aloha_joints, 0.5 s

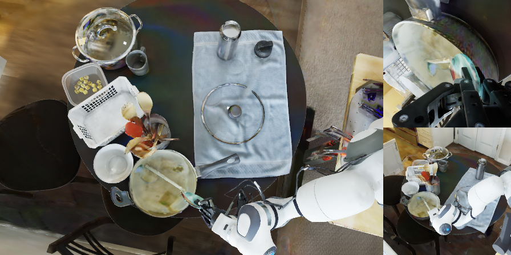R joints 47 59 -6 -83 -72 140 73, 632 429 109, 69 -27 -67, -29 75 -59, 10. Camera 667 400 1383, 5 -19 -98, -97 -26 0
[0.824, 1.030, -0.102, -1.444, -1.259, 2.443, 1.267, 0.12]

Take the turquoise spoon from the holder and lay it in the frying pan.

[0.825, 1.047, -0.101, -1.427, -1.280, 2.466, 1.269, 0.00]
